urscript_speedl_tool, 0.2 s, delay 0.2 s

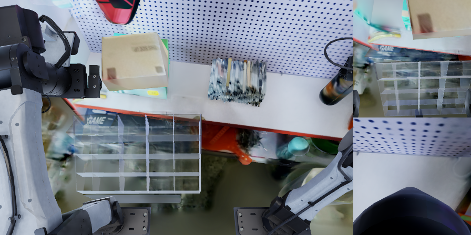R 517 620 431, 1 88 48, 99 4 -10, 69. L -236 478 310, 2 88 48, 100 -1 -2, 98. Camera 798, -1 91 42, 100 2 0

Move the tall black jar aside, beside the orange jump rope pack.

speedl(in_tool([-0.017, 0.001, 0.024, 0.03, -0.01, -0.01]), a=5) # right
rq_move(103) # right
speedl(in_tool([0.000, 0.000, 0.000, 0.00, 0.00, 0.00]), a=5) # left
rq_move(0) # left
